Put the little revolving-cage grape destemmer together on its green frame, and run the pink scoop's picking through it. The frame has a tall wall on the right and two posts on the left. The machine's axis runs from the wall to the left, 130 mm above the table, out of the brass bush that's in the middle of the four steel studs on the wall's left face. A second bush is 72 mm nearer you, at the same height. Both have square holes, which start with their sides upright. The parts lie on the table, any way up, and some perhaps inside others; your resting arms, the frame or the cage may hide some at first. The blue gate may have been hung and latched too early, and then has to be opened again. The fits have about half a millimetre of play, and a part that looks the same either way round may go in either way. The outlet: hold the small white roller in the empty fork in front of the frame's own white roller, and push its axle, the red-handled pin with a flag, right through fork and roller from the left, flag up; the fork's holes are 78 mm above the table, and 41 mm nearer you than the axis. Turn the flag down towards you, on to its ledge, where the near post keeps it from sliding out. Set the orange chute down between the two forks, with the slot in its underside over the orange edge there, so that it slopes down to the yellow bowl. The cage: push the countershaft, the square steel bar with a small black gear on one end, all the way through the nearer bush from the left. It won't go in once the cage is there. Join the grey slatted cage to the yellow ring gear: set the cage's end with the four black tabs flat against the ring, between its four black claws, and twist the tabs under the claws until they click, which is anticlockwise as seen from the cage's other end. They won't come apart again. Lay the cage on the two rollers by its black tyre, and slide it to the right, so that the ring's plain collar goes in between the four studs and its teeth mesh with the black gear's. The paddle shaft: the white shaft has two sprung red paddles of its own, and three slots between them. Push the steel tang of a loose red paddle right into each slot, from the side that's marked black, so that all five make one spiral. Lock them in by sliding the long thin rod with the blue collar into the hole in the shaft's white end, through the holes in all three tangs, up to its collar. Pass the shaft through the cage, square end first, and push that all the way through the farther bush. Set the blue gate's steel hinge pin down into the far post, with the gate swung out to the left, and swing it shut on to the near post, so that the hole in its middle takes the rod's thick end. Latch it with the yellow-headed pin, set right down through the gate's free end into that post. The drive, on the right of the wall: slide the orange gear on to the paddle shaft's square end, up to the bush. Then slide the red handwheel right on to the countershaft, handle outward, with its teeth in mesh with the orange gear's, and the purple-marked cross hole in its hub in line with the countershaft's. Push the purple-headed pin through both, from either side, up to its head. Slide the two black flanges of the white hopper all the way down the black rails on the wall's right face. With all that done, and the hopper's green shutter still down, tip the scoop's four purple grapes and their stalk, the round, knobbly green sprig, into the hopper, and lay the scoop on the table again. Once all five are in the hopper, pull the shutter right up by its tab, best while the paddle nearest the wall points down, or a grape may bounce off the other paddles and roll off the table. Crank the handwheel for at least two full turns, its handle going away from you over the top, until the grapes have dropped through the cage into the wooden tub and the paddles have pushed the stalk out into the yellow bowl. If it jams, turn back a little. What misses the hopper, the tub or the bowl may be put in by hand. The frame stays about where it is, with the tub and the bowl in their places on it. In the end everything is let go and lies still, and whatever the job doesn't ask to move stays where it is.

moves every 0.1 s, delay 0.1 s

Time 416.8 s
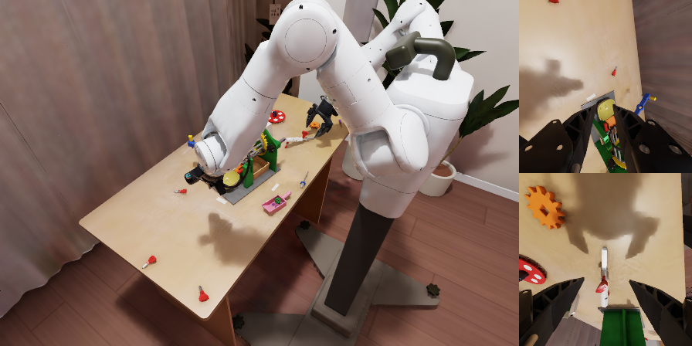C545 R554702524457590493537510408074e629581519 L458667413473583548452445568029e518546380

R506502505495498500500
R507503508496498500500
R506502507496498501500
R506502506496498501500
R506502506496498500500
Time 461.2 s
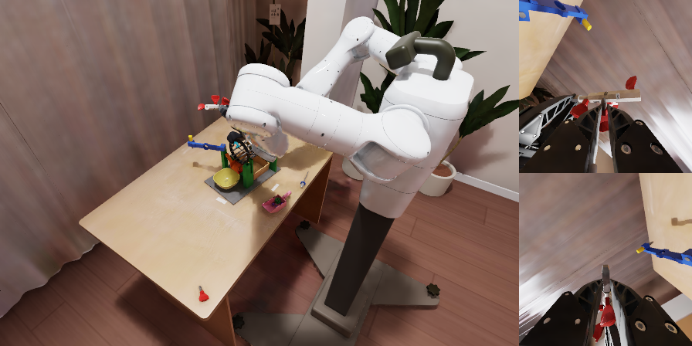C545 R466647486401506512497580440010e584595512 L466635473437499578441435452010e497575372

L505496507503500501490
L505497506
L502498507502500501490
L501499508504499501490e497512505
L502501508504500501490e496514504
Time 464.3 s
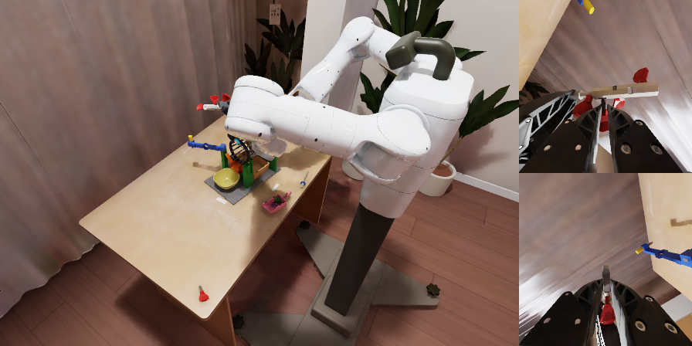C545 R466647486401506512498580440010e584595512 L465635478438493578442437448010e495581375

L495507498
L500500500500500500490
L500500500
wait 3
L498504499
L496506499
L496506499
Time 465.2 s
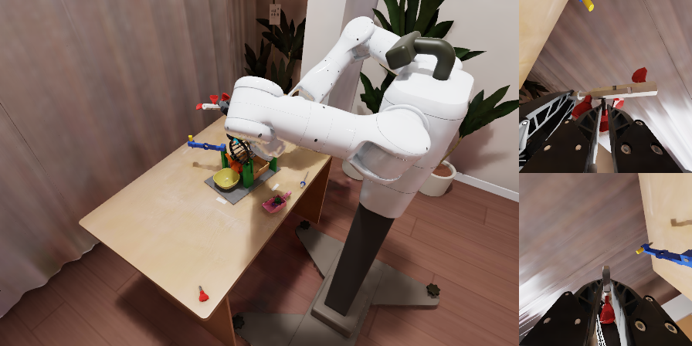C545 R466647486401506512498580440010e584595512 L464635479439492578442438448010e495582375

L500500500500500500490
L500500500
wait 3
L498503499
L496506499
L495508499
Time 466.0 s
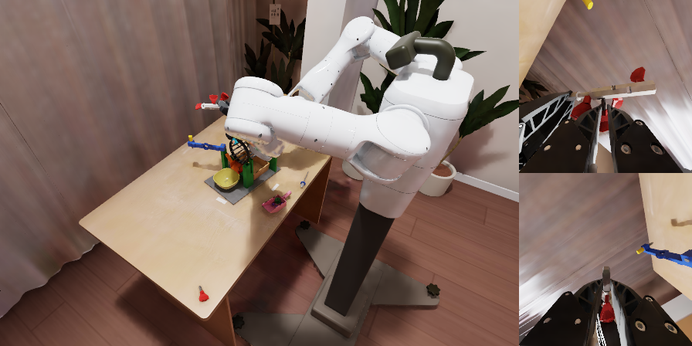C545 R466647486401506512497580440010e584595512 L464634479439491579442438447010e495582375

L500500500500500500490
L500500500
L500500499
L500500499
L500499498
hold
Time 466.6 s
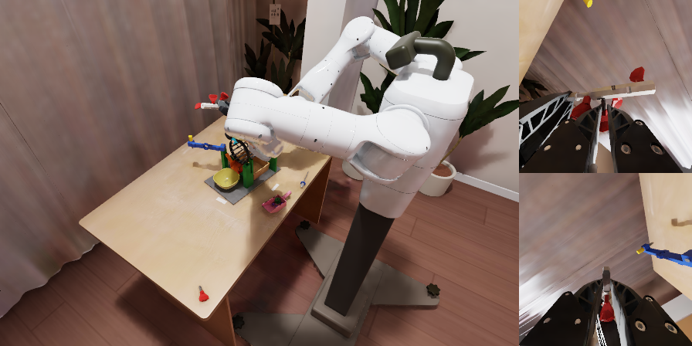C545 R466647486401506512497580440010e584595512 L463634479439491579442438447010e495582375

hold
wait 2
L503499500
L505496500
L504496500
L503497501
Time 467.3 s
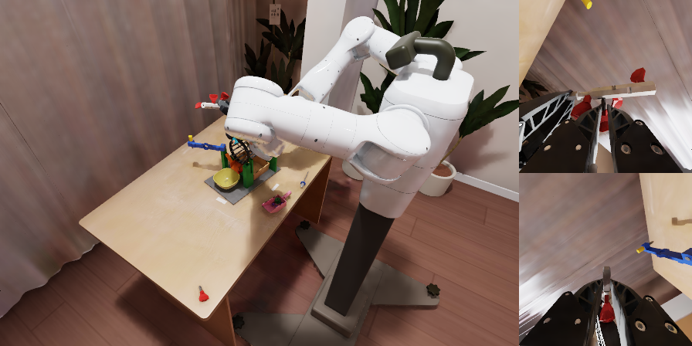C545 R466646486401506512497580440010e584595512 L464634478438492578442438448010e495582375

L501498501
L501498501
L501498501
L501498501
L501498501
L501498501
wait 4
L500500500499502499490
L501500499497503497490
L500501497496503496490
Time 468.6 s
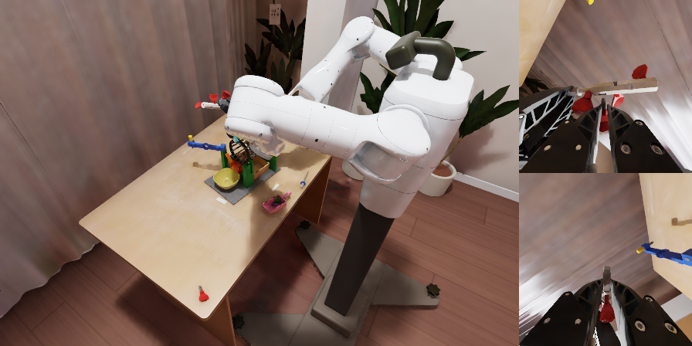C545 R466646486401506512497580440010e584595512 L465633479441494580439439450010e495580373

L499501497495503497490
L498501497495503497490
L499500497496503496490
L498500497498502498490
L497501498
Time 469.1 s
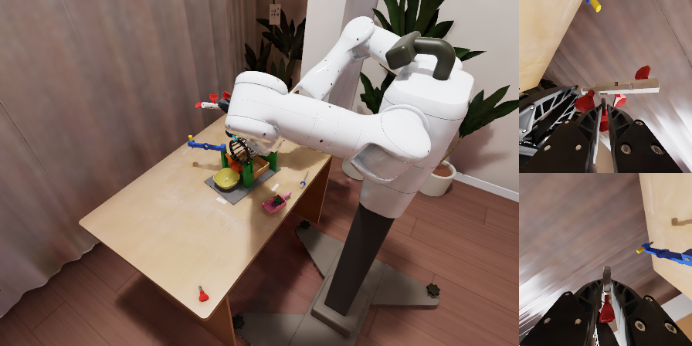C545 R466646486401506512497580440010e584595512 L466633479445502584433439457010e496576369

L496504498
L495505498
L494508498
L494508499
L495508499
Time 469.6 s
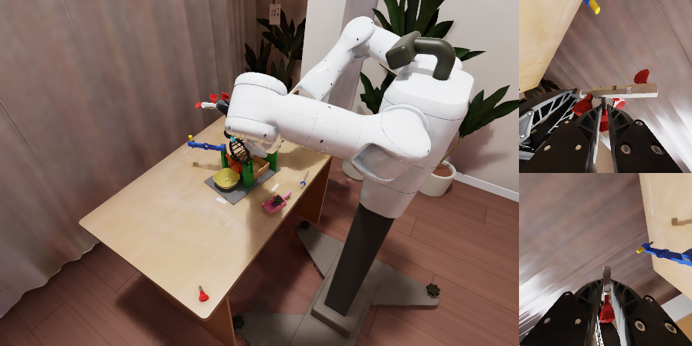C545 R466646486401506512497580440010e584595512 L464634478445502584433439458010e496577369

L495507499
L494508498
L495507498
L496505499
L497504499
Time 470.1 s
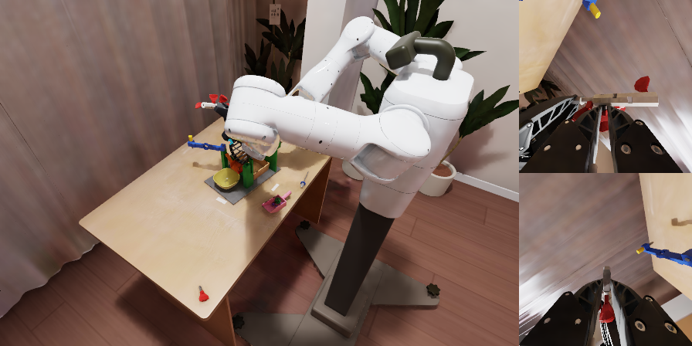C545 R466647486401506512497580440010e584595512 L463637478445502584433439458010e496578369

L498504499
L498504499
L498503499
L500500500
hold
hold
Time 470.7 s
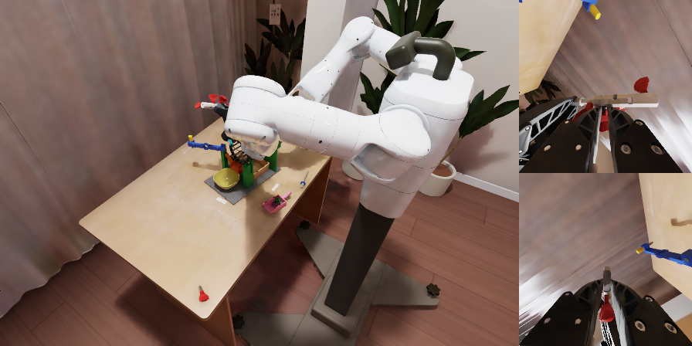C545 R466647486401506512498580440010e584595512 L462637478445502584433439458010e496579369

hold
hold
L500500500500500500514
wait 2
L501500501501501500492
L501499501501501500491
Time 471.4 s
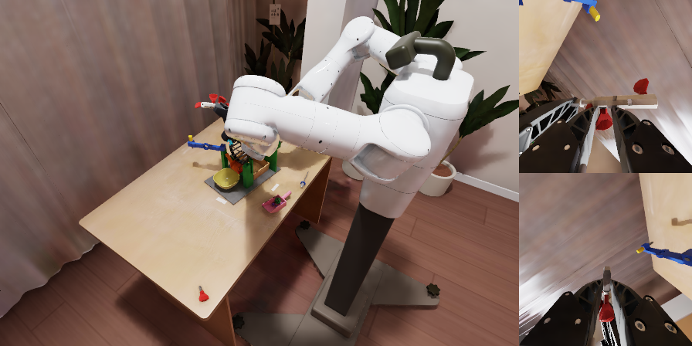C545 R466646486401506512497580440010e584595512 L462637478445502584433439458019e496579369

L500500500500500500495
hold
hold
hold
L505499493
L509499486
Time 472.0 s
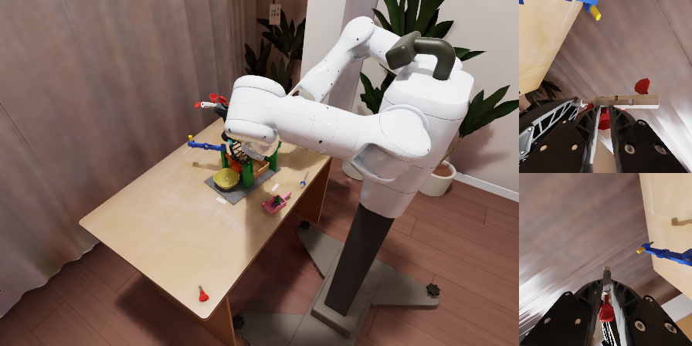C545 R466646486401506512497580440010e584595512 L463637478446502584433439458014e496579369

L507501488
L505500490
L506499489
L506500489
L505501491
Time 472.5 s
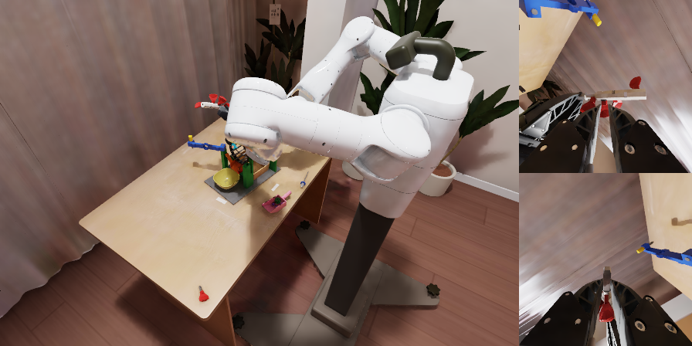C545 R466646486401506512497580440010e584595512 L466637472446502584433439458014e496577365

L504500493
L504500493
L504500493
L504500493
L503500495
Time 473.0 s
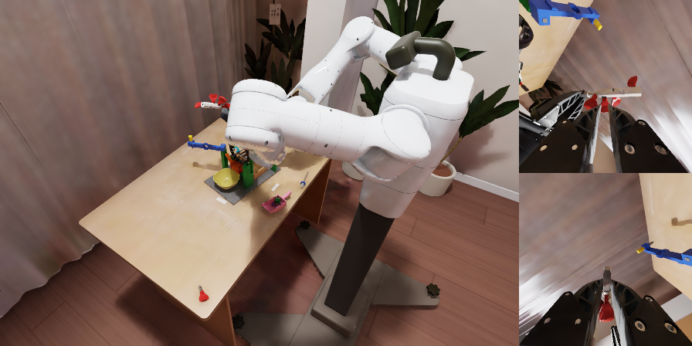C545 R466646486401506512497580440010e584595512 L469637469446502584433439458014e496577362

L501500498
hold
hold
hold
L498507486497499497540
L497514472495498494540
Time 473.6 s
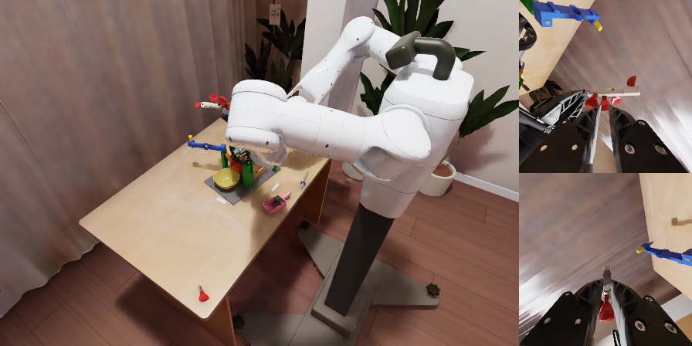C545 R466646486401506512497580440010e584595512 L469638466446504584432439459028e497576359

L495517466494497492540
L497511479496498495528
L497509479496498496515
L497514472495498493505
L495517467494496492500
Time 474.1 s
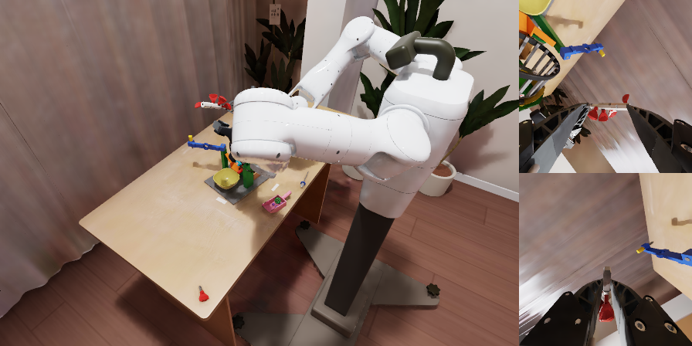C545 R466646486401506512497580440010e584595512 L468644454444517581427443462074e499575349

L497510479496497495500
L498509479497498495500e508502477
L497514472495498493500e512502471
L495516467494497493500
L496508479497498496500
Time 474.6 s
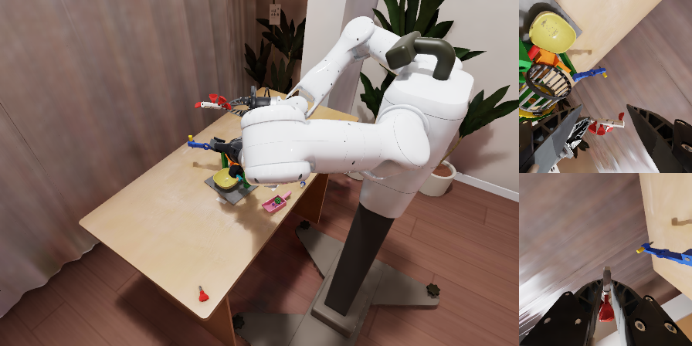C545 R466646486401506512497580440010e584595512 L466652440444531577422449463074e505574337

L496509479497498495500
L497514472495498493500
L495516467494497493500
L496509479496498496500
L496509479496497495500
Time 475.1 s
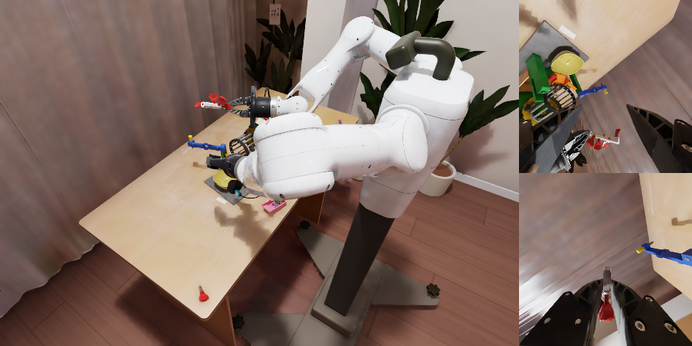C545 R466646486401506512497580440010e584595512 L465659427445543572418454465074e510572329

L497514472494497493500
L496516467493497493500
L495508479496498496500
L494509478496498496500
L496514472495498494500
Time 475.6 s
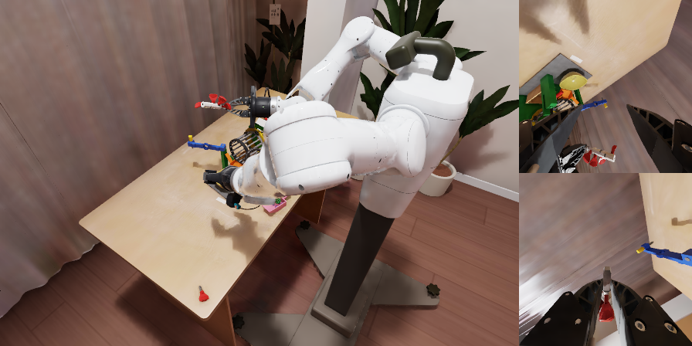C545 R466646486401506512497580440010e584595512 L464665415448555565415461465074e514567327

L494516466494497493500
L495509478496498496500e502488508
L494509478496498496500e501489510
L496516471494498493500
L494518464493497493500
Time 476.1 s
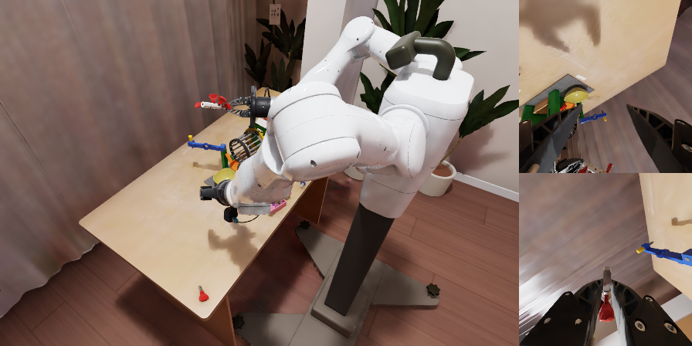C545 R466646486401506512497580440010e584595512 L463672402453566559412468465074e516562329

L495510477495498496500
L495510478495498496500
L496514472494498494500
L495517465493497493500
L496511477496498495500e496496509
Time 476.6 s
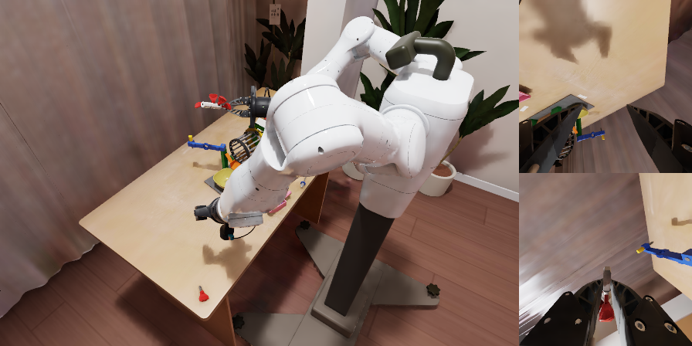C545 R466646486401506512497580440010e584595512 L462679388459576550410474465074e516560331

L496511477496498495500e495497511
L497515470494498493500
L495517465493497493500
L495511477495498496500
L496511477495498496500
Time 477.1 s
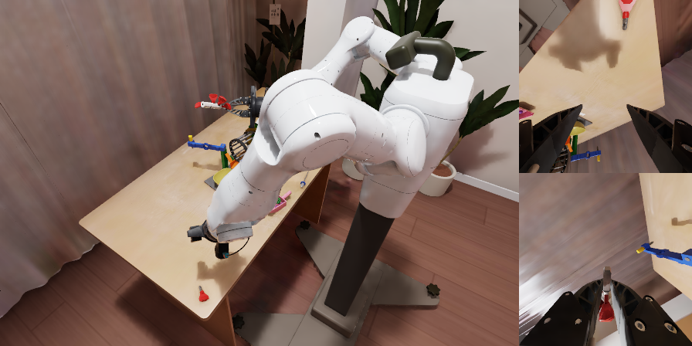C545 R466646486401506512497580440010e584595512 L460686375466584542409481464074e514560334

L497515471494497493500
L496518466494497492500
L497511478496498496500e492505507
L496511478496498496500e492505509
L497515471494498493500
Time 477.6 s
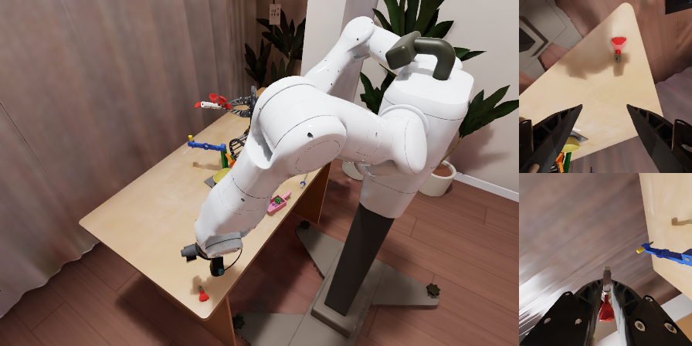C545 R466646486401506512497580440010e584595512 L459693362475591533408489462074e511564335

L495516467493497493500
L497511479496498496500
L497509483497499496500
L498509484497499496500
L496508484497498497500
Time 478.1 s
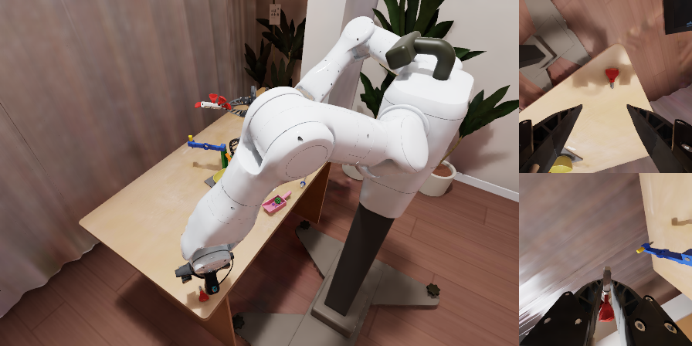C545 R466646486401506512497580440010e584595512 L458698350482595525409494460074e508567336

L498507487498499497500
L498506490498499498500
L499505492498499498500e495504505
L499504494e495503506
L498503493498500499500
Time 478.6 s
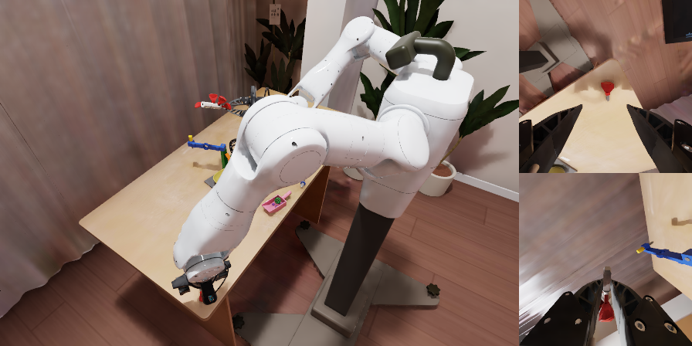C545 R466646486401506512497580440010e584595512 L458702345486597522409497458074e506571336

L498503493498500498500
L498503494
L498502496
hold
hold
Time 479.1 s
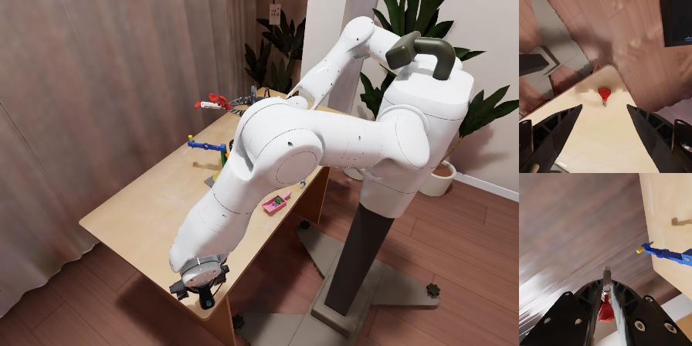C545 R466646486401506512497580440010e584595512 L457703342488597520409498458074e505572337

hold
hold
L499503501500499500460
L499507501499499500460
L499509501499499500463
L499509502500499500482
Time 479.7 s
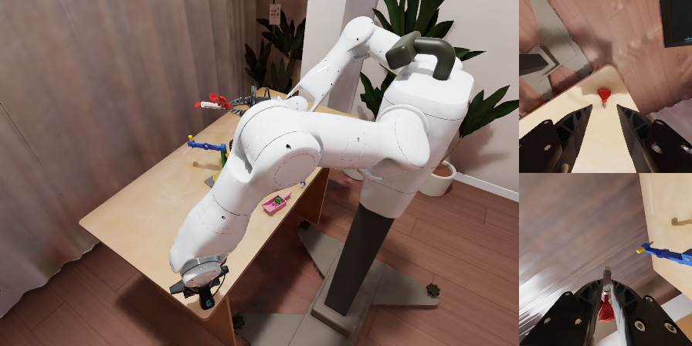C545 R466646486401506512497580440010e584595512 L457705342488597519410497457036e504573337

L499509502500499500493
L499509501
L499511502
L499512502
L500509501
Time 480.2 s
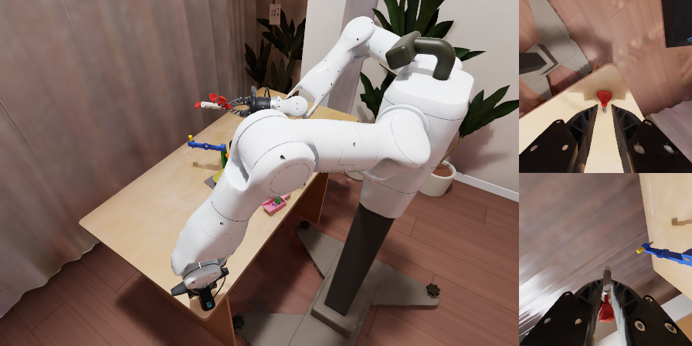C545 R466646486401506512497580440010e584595512 L456710343488597519410497457024e503577337

L499508500
L499507501
L499507501
L499508501
L499508500
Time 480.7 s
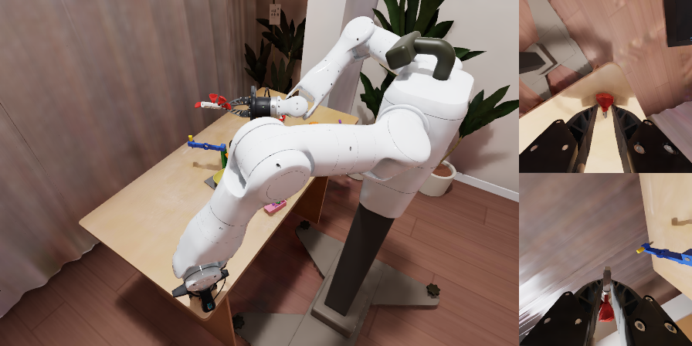C545 R466646486401506512497580440010e584595512 L456714344488597519410497456024e502581337

L500505500
hold
hold
hold
hold
L499500500500499500476
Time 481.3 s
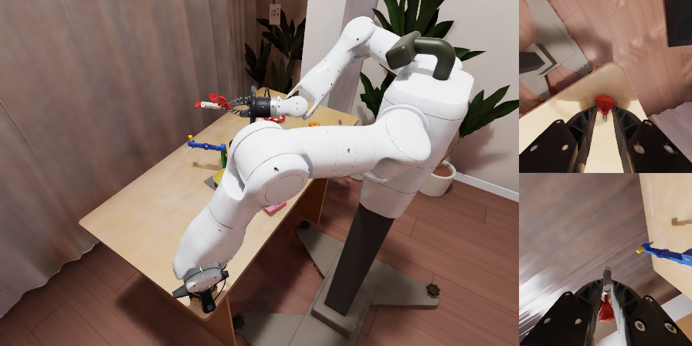C545 R466646486401506512497580440010e584595512 L456715344488597519410497456024e501582337

L499500500500499500476
L500500500500500500490
L500500500500500500490
L500500500500500500490
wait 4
L501486502500501500490
L501471504499503500490
L501466513498510501490
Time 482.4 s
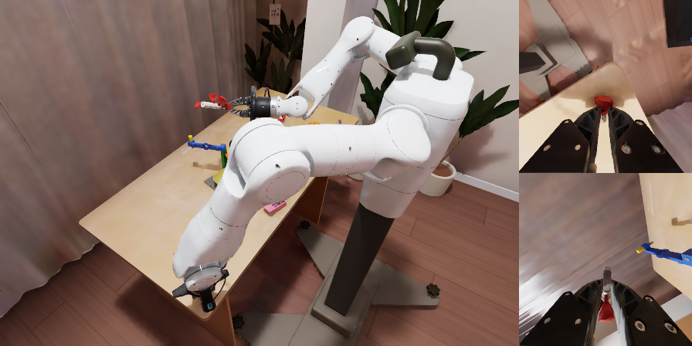C545 R466646486401506512497580440010e584595512 L456712345488598519410497457011e502580338

L502468520497516502490
L503480515498511501490
L503480515498511501490
L506476518496516501490
L502480516497512501490e503481520
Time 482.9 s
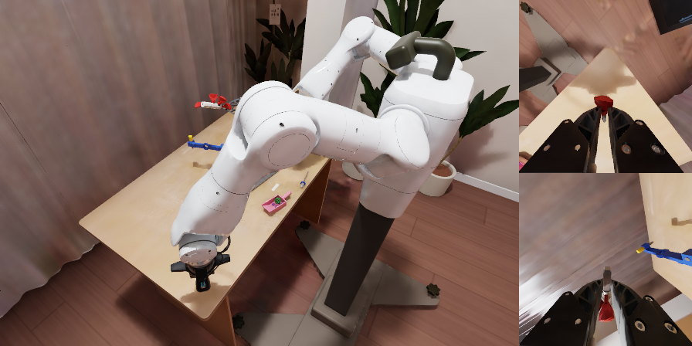C545 R466646486401506512497580440010e584595512 L458699352490598516403494479011e504567345

L503480516498511501490e505482520
L506476518496515501490
L504481515497512501490
L503481515498512501490
L505476519497516501490
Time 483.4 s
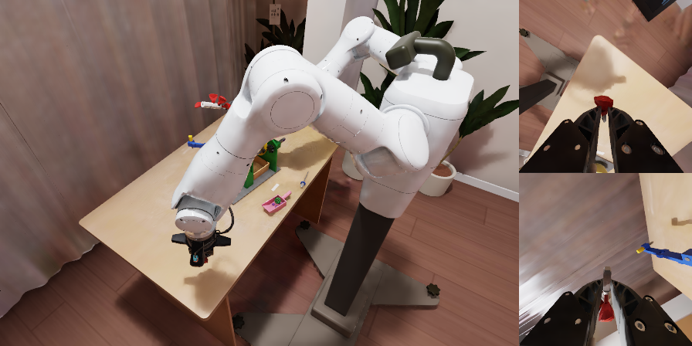C545 R466646486401506512497580440010e584595512 L459688361492599513400491504011e508557355

L502480516498511502490
L503480517498511502490
L505475520496516501490
L502480517497512501490
R499498485499493500491 L503480517498512501490
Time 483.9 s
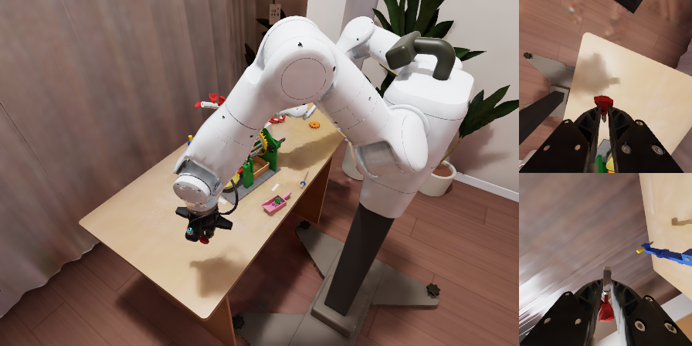C545 R466646486401506512497580440010e584595512 L460678369492599510404489526011e513550361

R499496471499486501491 L506476519497516501490
R499496480500490501491 L502480517498512502490
R506501484500491500491 L503481516498512502490e513488516
R512501479500487501491 L505476519496516501490e517486518
R510502487501491500491 L502480515497511501490
